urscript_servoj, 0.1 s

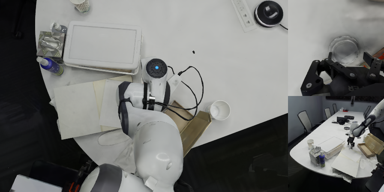R joints -26 63 18 -93 -32 150 -61, 626 -74 22, -2 3 -100, -94 33 3, 88. Camera 464 -94 1011, 11 3 -99, 26 -96 0
servoj([-0.4605, 1.0963, 0.3215, -1.6285, -0.5563, 2.6176, -1.0686])
rq_move(0)

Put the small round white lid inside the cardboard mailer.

servoj([-0.4306, 1.0946, 0.2894, -1.6280, -0.5790, 2.6423, -1.0429])
